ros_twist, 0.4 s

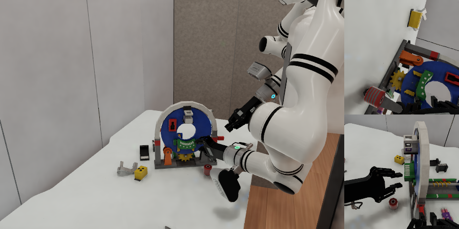R 218 -92 137, 62 33 -71, 45 -89 -2, 15. L 292 8 105, 77 -60 -22, 40 19 90, 26. Camera 117 763 515, 32 -88 -37, -94 -34 0

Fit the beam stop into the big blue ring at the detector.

right_twist: {linear: {x: 0.000, y: 0.000, z: 0.000}, angular: {x: 0.00, y: 0.00, z: 0.00}}
right_gripper: {position: 0.014}
left_twist: {linear: {x: -0.008, y: 0.006, z: 0.002}, angular: {x: 0.00, y: 0.00, z: 0.00}}
left_gripper: {position: 0.025}
